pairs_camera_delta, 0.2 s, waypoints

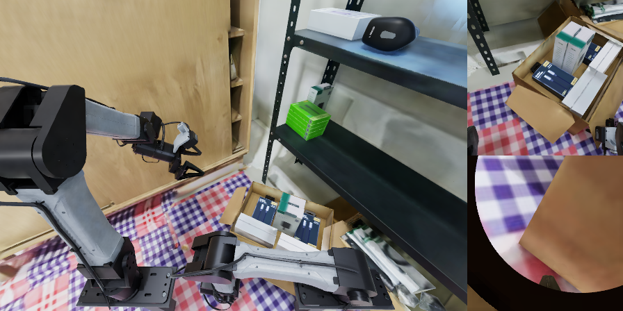R 5 434 814, 10 -14 98, 92 -36 -14, 0. L -116 21 627, 82 29 50, 21 65 -73, 98. Camera 931, -1 -71 -70

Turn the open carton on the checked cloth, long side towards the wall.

R: position x=+5 y=-8 z=+8 rotation rx=+2.4 ry=+0.5 rz=-0.7 | L: position x=-3 y=-10 z=-8 rotation rx=+2.4 ry=+0.0 rz=-0.7 grip=+1
